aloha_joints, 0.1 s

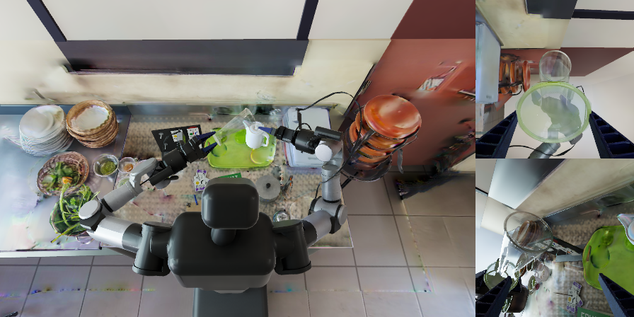R joints -38 -48 -17 -105 -93 77 -62, 479 -175 359, 57 76 -31, 31 -55 -78, 99. L joints -31 70 -31 -122 16 -7 -56, 439 42 359, 57 -81 10, -3 11 99, 79. Camera -162 -31 1309, 47 -2 -88, -1 -100 2
[-0.540, 1.218, -0.534, -2.133, 0.279, -0.127, -0.969, 0.77, -0.656, -0.838, -0.305, -1.824, -1.631, 1.352, -1.090, 0.96]

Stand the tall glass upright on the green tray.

[-0.533, 1.038, -0.534, -1.895, 0.217, -0.377, -0.881, 0.58, -0.763, -0.804, -0.256, -1.690, -1.699, 1.372, -1.039, 0.96]
